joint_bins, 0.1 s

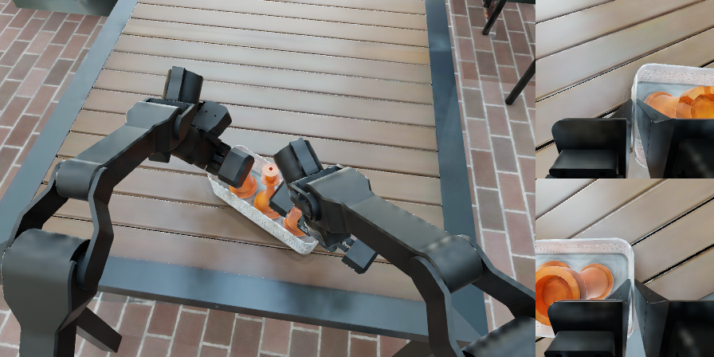R joints 30 122 85 -39 15 63, 413 -68 64, 33 -12 -94, -56 -83 -9, 1. L joints -7 138 108 -34 16 18, 549 130 65, 38 -33 -86, -51 -86 10, 2. Camera 74 7 728, 55 4 -83, 7 -100 0

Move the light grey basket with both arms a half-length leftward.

128 128 128 128 128 128 0 128 128 128 128 128 128 0
